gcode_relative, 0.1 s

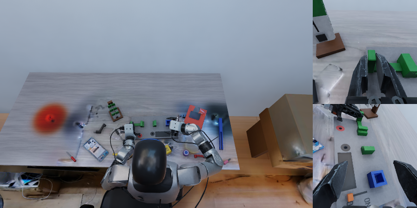R 299 -63 98, 33 81 -48, 93 -19 33, 71. L 329 154 50, 96 5 -27, 5 -100 0, 11. Camera -99 -28 1049, 50 3 -87, 2 -100 -2

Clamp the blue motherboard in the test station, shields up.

T1 G91 G1 X-9.7 Y9.5 Z-3.6 A-3.8 B0.8 C6.1 S70.6
T2 G91 G1 X0.0 Y0.0 Z0.0 A0.0 B0.0 C0.0 S0.0
